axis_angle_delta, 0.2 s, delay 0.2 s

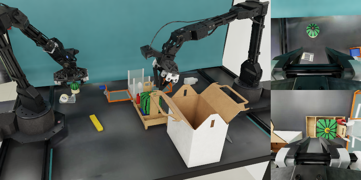R -29 -17 172, -1 31 -95, 100 3 0, 26. L 245 317 80, 55 -7 -83, -4 -100 5, 61. Camera -811 277 627, 84 -21 -49, -24 -97 0

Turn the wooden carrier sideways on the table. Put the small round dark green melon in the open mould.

right position: 0.0 0.0 0.0; rotation: 0.58 -0.72 0.38 0.1; gripper: 2.5
left position: 2.3 -0.1 0.1; rotation: 0.37 -0.12 0.92 4.9
